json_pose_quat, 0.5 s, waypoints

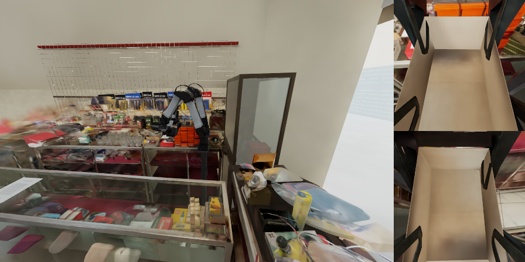R 301 -78 286, 2 63 -78, 100 -6 -3, 77. L 300 -14 273, -4 -86 -51, -100 3 2, 87. Camera -60 1127 671, 11 -94 -31, -99 -11 -1
{"right": {"position": [0.301, -0.078, 0.286], "rotation": [0.237, -0.690, -0.643, -0.233], "gripper": 0.077}, "left": {"position": [0.300, -0.014, 0.273], "rotation": [0.363, 0.609, -0.618, 0.339], "gripper": 0.087}}

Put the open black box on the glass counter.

{"right": {"position": [0.302, -0.076, 0.289], "rotation": [0.233, -0.687, -0.644, -0.243], "gripper": 0.073}, "left": {"position": [0.297, -0.014, 0.272], "rotation": [0.361, 0.612, -0.618, 0.337], "gripper": 0.070}}
